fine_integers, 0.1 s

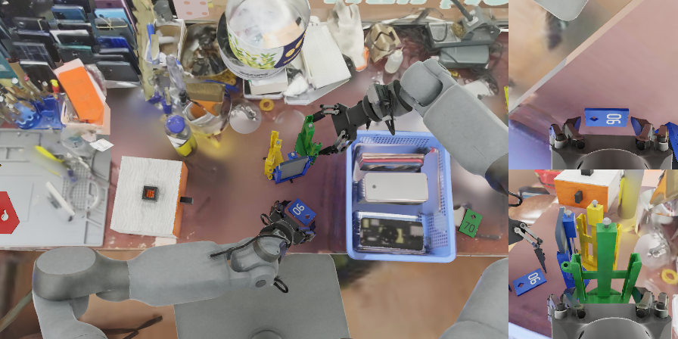R 513 -191 80, -6 72 -70, 100 9 0, 79. L 350 -140 9, 37 -48 -79, 79 62 -1, 76. Camera 177 11 1228, 24 -4 -97, -18 -98 0
51316,-19144,8017,-16635,-18125,-7058,7892,35034,-14018,929,10984,22731,-3857,7614

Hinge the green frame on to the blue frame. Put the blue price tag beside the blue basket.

51393,-18987,7925,-16640,-18123,-7053,3830,35080,-13975,2244,10977,22731,-3846,7636
